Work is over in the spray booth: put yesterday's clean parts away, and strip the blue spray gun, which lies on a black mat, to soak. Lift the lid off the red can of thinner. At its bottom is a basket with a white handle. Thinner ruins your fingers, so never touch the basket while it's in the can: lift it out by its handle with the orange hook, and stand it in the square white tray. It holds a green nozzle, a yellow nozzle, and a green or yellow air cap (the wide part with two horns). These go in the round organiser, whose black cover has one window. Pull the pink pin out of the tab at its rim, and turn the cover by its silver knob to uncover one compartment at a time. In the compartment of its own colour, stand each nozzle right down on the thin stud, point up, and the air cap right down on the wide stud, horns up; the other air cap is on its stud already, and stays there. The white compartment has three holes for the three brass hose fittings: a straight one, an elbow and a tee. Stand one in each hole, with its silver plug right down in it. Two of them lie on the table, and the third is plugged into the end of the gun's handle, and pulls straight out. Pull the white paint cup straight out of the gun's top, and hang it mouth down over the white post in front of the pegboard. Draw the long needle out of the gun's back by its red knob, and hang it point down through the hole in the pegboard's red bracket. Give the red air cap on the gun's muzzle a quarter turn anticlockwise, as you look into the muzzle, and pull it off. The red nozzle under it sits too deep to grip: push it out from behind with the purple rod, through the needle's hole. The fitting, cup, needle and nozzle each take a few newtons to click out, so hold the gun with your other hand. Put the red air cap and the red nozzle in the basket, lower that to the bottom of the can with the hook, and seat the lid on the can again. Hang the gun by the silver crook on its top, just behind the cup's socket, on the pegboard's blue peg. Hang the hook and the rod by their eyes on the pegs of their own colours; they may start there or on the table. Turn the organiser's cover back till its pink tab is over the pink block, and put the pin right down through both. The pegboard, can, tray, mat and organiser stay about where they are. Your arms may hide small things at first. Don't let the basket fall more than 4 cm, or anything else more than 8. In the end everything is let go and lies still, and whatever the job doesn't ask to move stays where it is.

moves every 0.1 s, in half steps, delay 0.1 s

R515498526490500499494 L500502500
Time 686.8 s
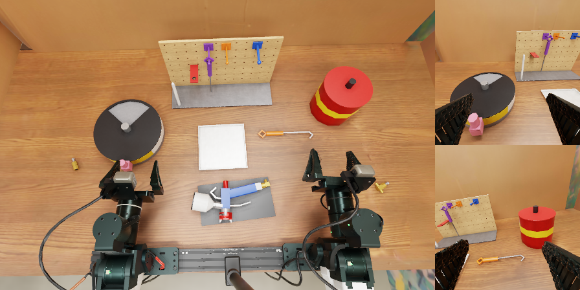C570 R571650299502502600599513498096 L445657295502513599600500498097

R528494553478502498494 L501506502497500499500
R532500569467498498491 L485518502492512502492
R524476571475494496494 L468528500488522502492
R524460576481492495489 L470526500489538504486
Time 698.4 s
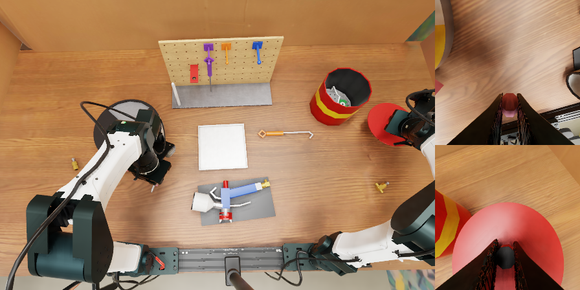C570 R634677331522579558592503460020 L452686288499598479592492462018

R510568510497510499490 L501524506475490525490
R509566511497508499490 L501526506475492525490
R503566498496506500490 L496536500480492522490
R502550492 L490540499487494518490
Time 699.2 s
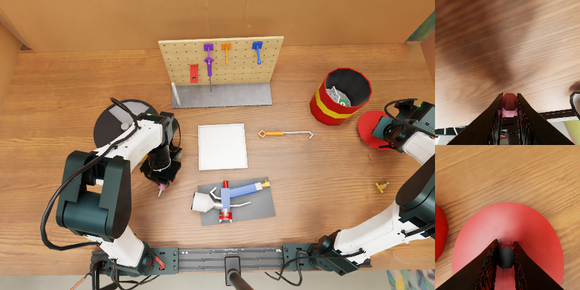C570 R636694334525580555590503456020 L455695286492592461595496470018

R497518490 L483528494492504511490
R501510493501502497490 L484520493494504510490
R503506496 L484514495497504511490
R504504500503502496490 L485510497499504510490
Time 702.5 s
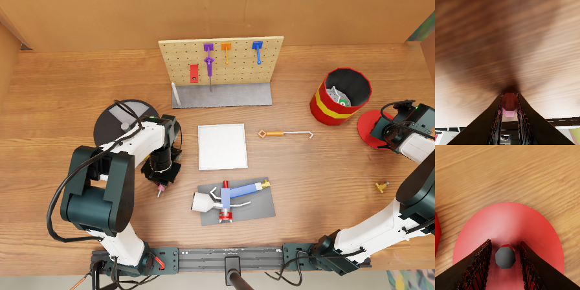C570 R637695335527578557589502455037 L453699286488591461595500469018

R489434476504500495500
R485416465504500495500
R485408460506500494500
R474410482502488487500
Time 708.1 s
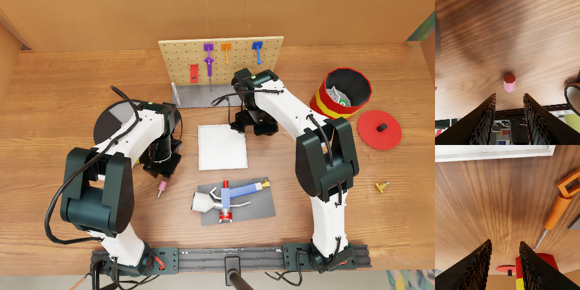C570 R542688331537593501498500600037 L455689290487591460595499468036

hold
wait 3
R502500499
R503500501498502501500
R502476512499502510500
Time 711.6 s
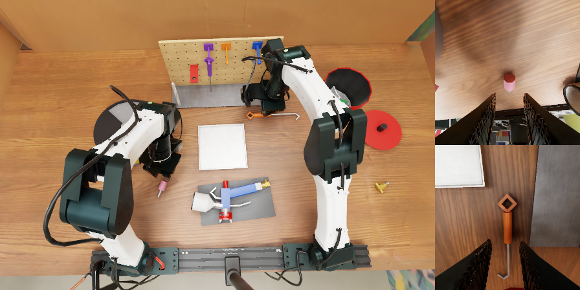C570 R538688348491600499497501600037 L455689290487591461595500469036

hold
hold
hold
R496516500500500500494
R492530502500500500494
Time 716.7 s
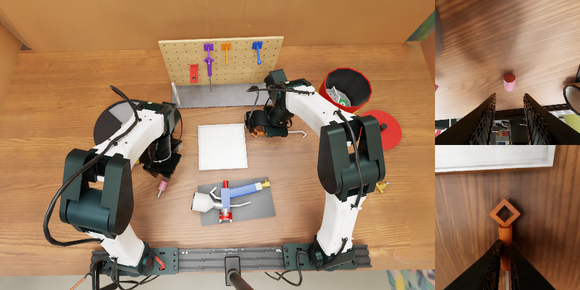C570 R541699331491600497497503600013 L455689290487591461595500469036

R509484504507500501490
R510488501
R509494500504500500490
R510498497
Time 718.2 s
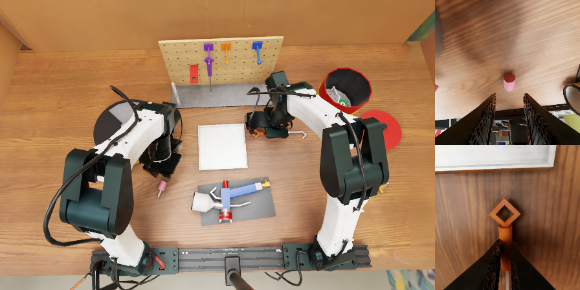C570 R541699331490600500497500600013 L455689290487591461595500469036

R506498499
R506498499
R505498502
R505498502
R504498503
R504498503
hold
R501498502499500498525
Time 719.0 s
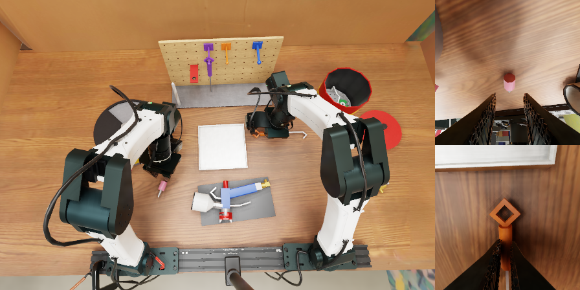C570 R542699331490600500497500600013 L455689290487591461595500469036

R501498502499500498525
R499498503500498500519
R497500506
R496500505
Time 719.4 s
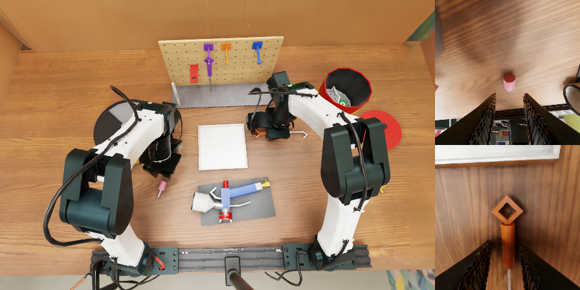C570 R543699330491600499497501600037 L455689290487591461595500469036

R496498505
R496492514503500501500
R496482525505500502500
R498464524508500502500
R498450522508502502500
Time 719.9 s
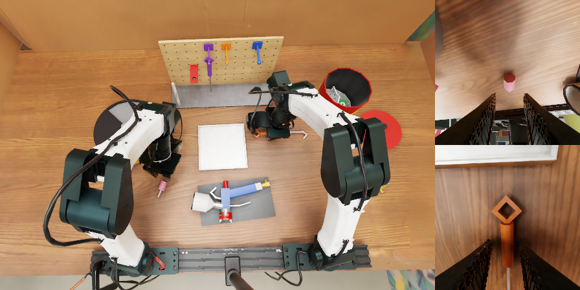C570 R543698331491600499497501600037 L455689290487591461595500469036

R502436515
R502418520508500502500
R491438521510500490500
R481464520511498478500
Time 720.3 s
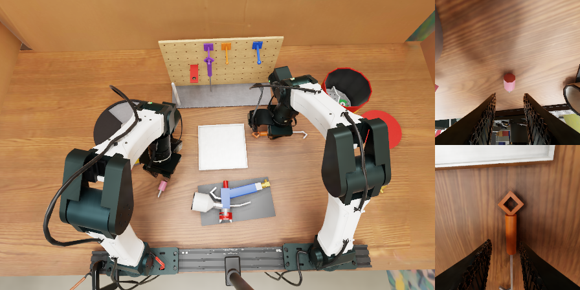C570 R544694330493600495497505600037 L455689290487591461595500469036

R482480517508498477500
R477486513507500475500
R482494512508504473500
R483498510506504467500
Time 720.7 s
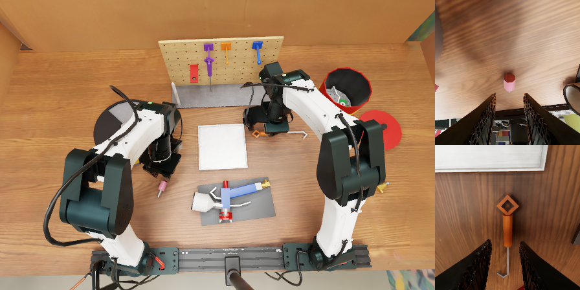C570 R542690330503600497495503600037 L455689290487591461595500469036

R481496511507504464500
R482494512509504463500
R483494514509506463500
R487490510511506466500
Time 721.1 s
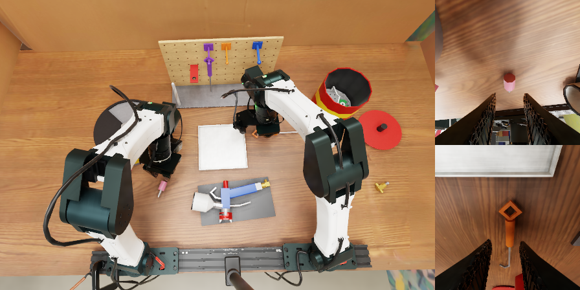C570 R539690330521598496494505600037 L455689290487591461595500469036

R489484509513506470500
R493484508512506480500
R493488513512506489500
R493494513509504495500
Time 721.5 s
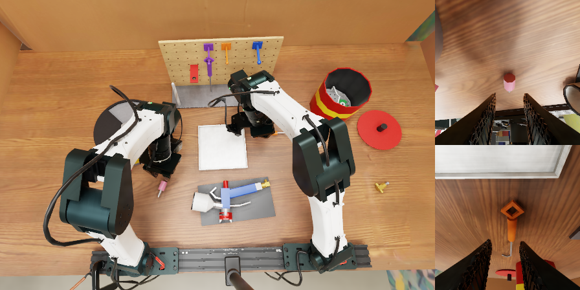C570 R538689329535594498496503600037 L455689290487591461595500469036

R493496508505502497500
R491498508
R491498508
R491498508
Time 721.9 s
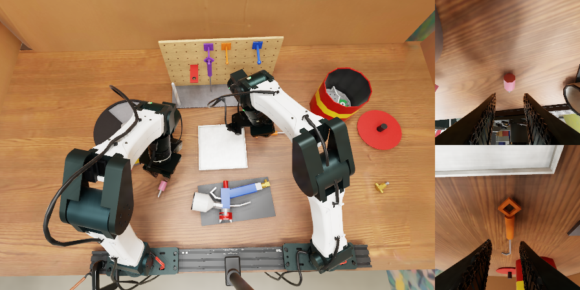C570 R539689330536593499497502600037 L455689290487591461595500469036

R493498504
R497500502
hold
hold
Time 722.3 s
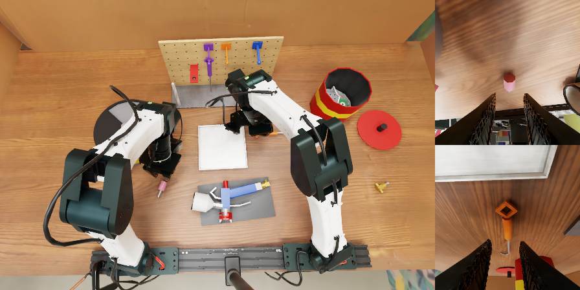C570 R538688330536593501497501600037 L455689290487591461595500469036

hold
R506508494497500499500
R509514488496502497500
R518530488496502497494
R527546487496502497494
R529542486494500497500
R529540486494500497500
R529538491
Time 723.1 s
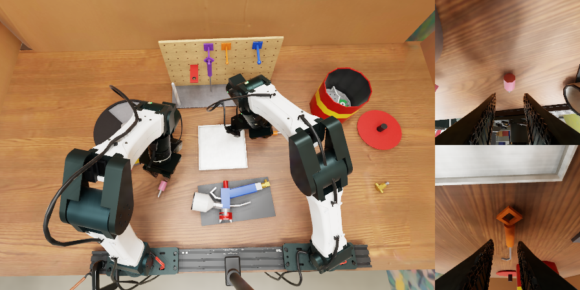C570 R538693330537593501498500600032 L455689290487591461595500469036

R527536487494500497500
R527534487492498498495
R525532488492498498495
R525532488492498498500
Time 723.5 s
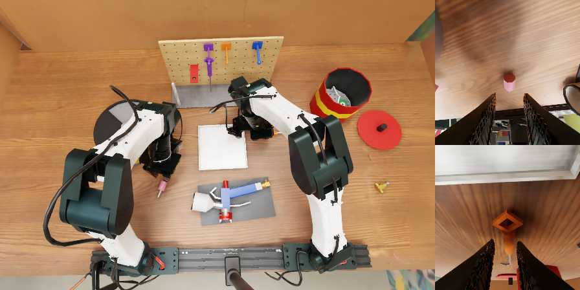C570 R540696330537593501498500600029 L455689290487591461595500469036

R520524491495498498500
R514516497
R511508499498498501500
R510506501
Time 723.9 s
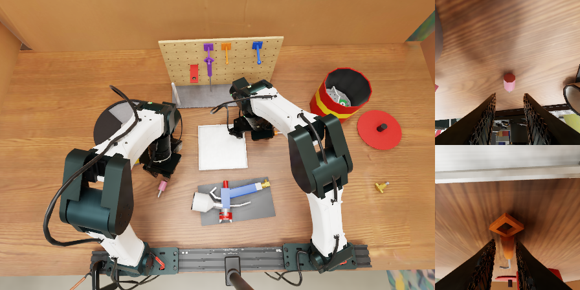C570 R541698330537593500498500600028 L455689290487591461595500469036

R509506500
R511506499
R511506499
R511506499
R511506499
R510504497
R508504493
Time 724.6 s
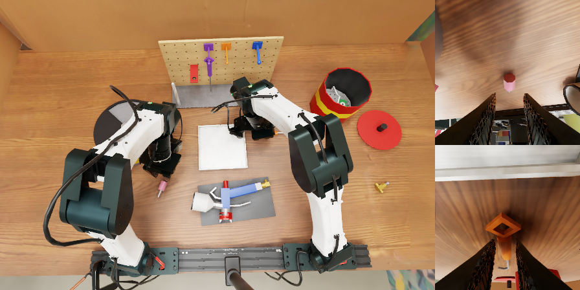C570 R541698331536593501497500600028 L455689290487591461595500469036

R505504493
R502502495
hold
hold
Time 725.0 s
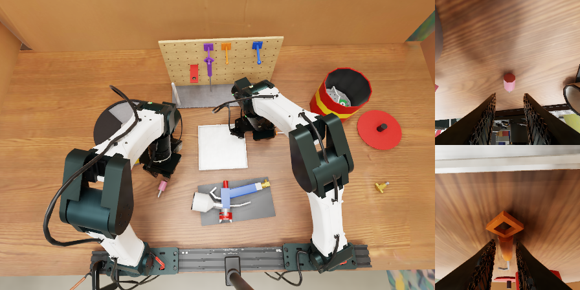C570 R542699330537593500497501600028 L455689290487591461595500469036

hold
hold
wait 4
R501500497500500500472
R500500500500500500472
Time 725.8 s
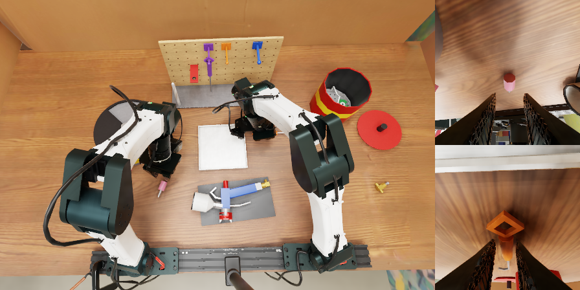C570 R542699330537593501497501600020 L455689290487591461595500469036

R499500498500500500488
R498500501500500500488
R498500501500500500488
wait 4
R491480512506500503490
R483460523513498507490
R483442523513498507490
R487424521513500507490
R488404523515500506490
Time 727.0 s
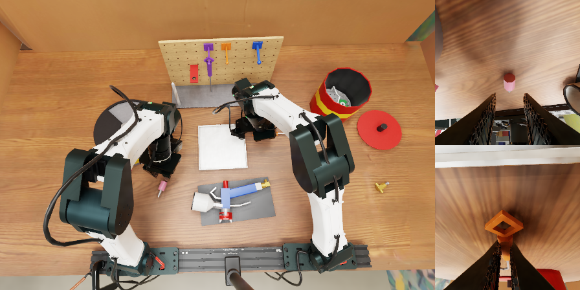C570 R542698329537593499497502600013 L455689290487591461595500469036

R486392528517500506490
R497402523525508516490
R510418513528518526490
R519422505531524531490
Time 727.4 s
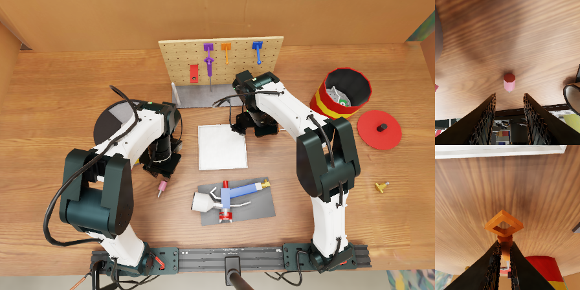C570 R542688330535594502498499600013 L455689290487591461595500469036

R524426502530530533490
R520428503533530534490
R516428500531530535490
R516426500531530535490
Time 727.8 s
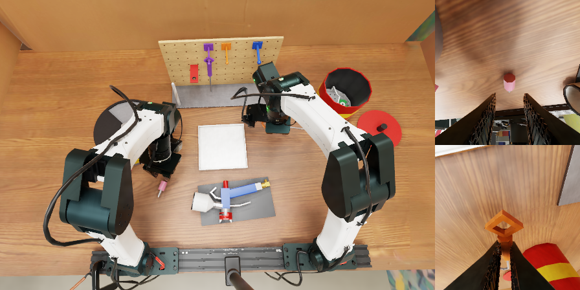C570 R547680330520597512513485598013 L455689290487591461595500469036

R515426503532532537490
R514428501532532537490
R516428500530532538490
R516428500530530538490 L497500502500498500500
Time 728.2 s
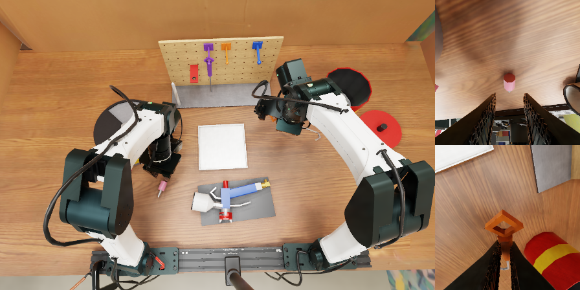C570 R551671330506597525531474591013 L455689290487591461595500469036

R516428500530530538490 L494500501
R513428499530530538490 L471484505505492502500
R513428499530530538490 L448470509509486500500
R511434499528528534490 L425462514512480500500
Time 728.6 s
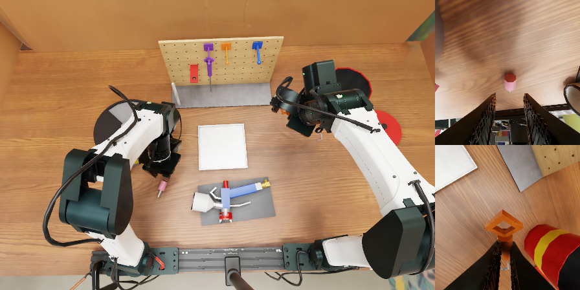C570 R555663330495592539550468581013 L453688291488591461596500471036

R511440499525526532490 L415460516514480501500
R508444498521522529490 L417466516514484504500
R509446500521522529490 L415468520516486505500
R509444500523522528490 L411470525518484504500
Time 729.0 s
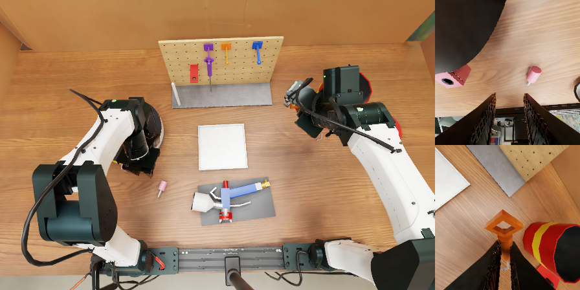C570 R558656329488586550564468570013 L441683292494594465599500484036

R511444499523520528490 L409470530521484504500
R511440499524522530490 L408480533518484504500
R513440499527522531490 L407490531516486505500
R510446497522520527490 L420496529514488504500
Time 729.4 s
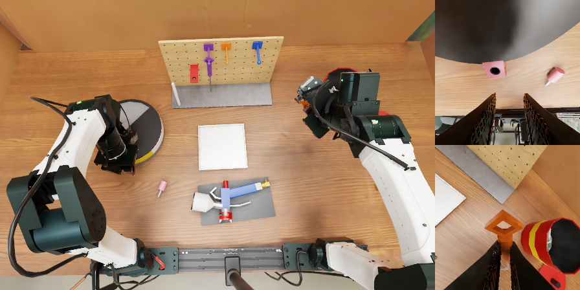C570 R560651330484577561575469559013 L428681293498595470600501496036

R511446496520520528490 L417498528513488502500
R511442499523522528490 L413500528513486502500
R511446499520520528490 L421504526513486502500
R513442495524522530490 L424508524510486501500
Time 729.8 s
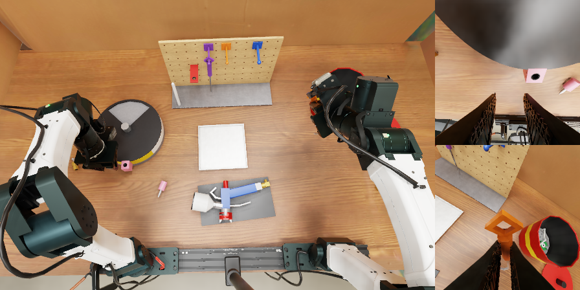C570 R563645329482569570584473548013 L415680296500598478600501506036

R516436496526524534490 L422510525512486500500
R518438495526526534490 L410516528513482499500
R516438496523524533490 L406520525513480499500
R515446494519522530490 L412520527515482498500
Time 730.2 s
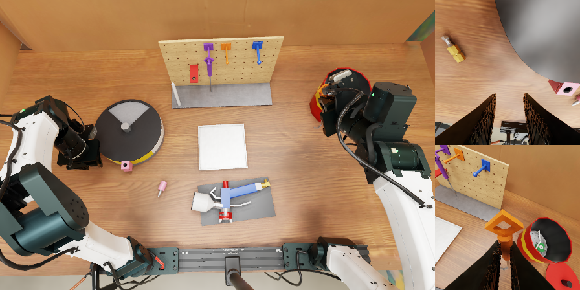C570 R566638329482557580592480534013 L402682298500599484599502517036

R515450494518520529490 L421524526515484498500
R513452495519518526490 L430524526512486498500
R511456496517516522490 L439524523511488496500
R509462495515514519490 L447522520510490497500
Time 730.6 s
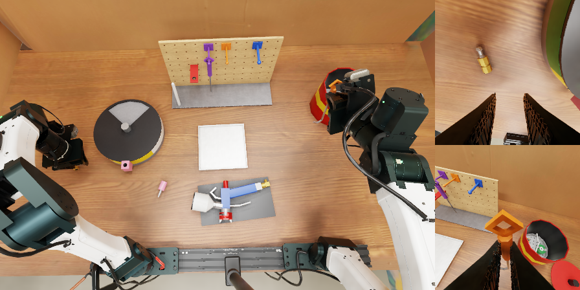C570 R568633329484548587596488524013 L390685300501599490596502526036

R509464495513512515490 L456518520510492497500
R509470495510510513490 L467514519508494498500
R511472499509510511490 L470510517509496500500
R510476501509510511490 L470508517507496501500
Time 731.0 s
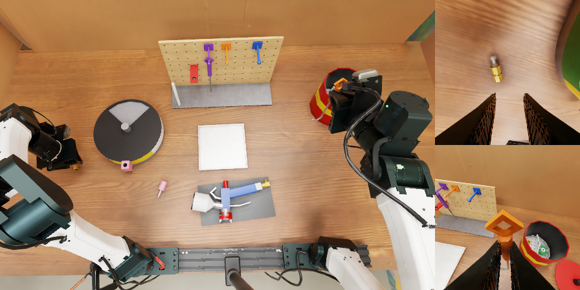C570 R569631329485544589598494519013 L385687301502600493595500531036

R510478501509510511490 L468506516507494501500
R511480503509510511490 L468506516507494501500
R511480503509510511490 L468508516509494500500
R511478503508510509490 L469508518509494500500
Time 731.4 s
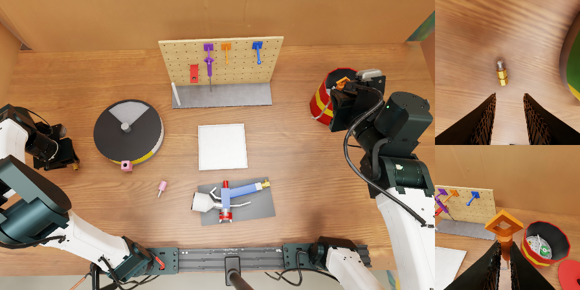C570 R570630330486542590599498516013 L383687302501600496595500532036

R510480501507510508490 L474508515507496501500
R510480501506508506490 L480506513
R509482500506508503490 L484506512
R509482500506506503490 L485506511
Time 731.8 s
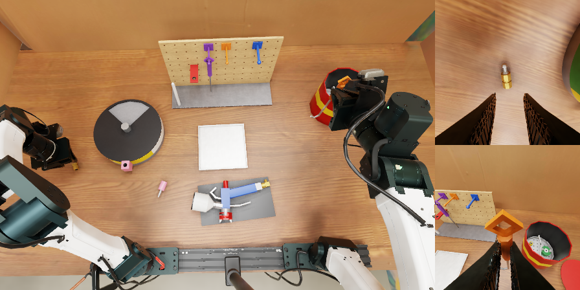C570 R570630330486541590599501515013 L381687303500600498594500534036

R509482500505506502490 L485506511
R506480499505506502490 L485506511
R506480499505504502490 L489506509
R504482500505504502490 L491504505
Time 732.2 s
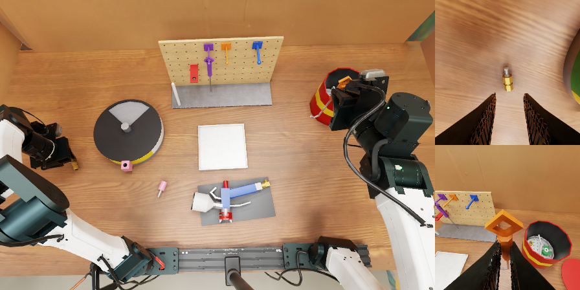C570 R570630330487540591599502513013 L380688304501600499594500534036

R503484501 L496502505
R503490501
R501492502
R500492500
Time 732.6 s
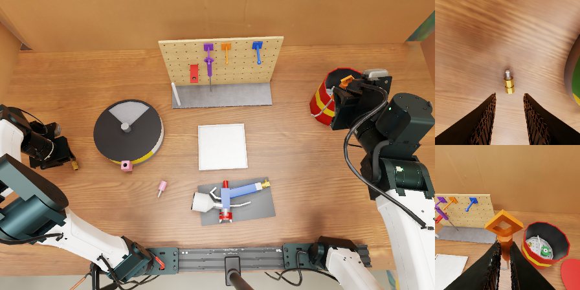C570 R571629330488539591599502512013 L379688304501600499594499535036

R500492500
R500492500
R500494500
R498494501
R500494500
R501494502
R498494501
R498494501
R500496500
R500496500
hold
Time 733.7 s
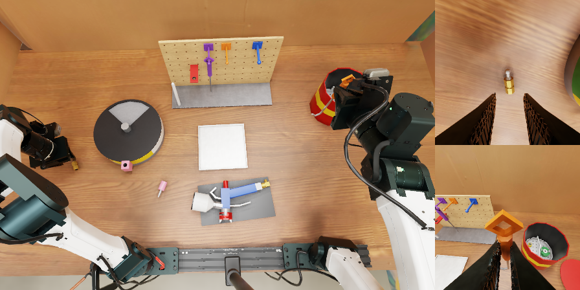C570 R571628330488538592599502512013 L379688304501600499594499534036

hold
hold
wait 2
R500498509
R500494516
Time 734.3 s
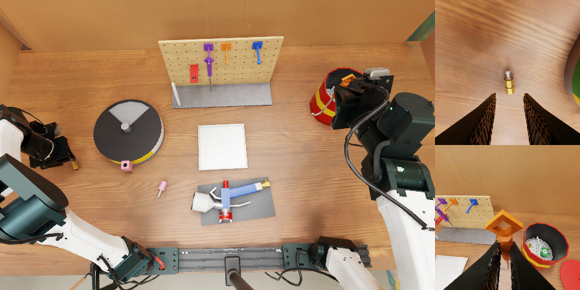C570 R571627330488538592599502512013 L379688304501600499594499534036

R527498531499506498490
R550512545496512497490
R569524553494516497490
R571526554494518497490
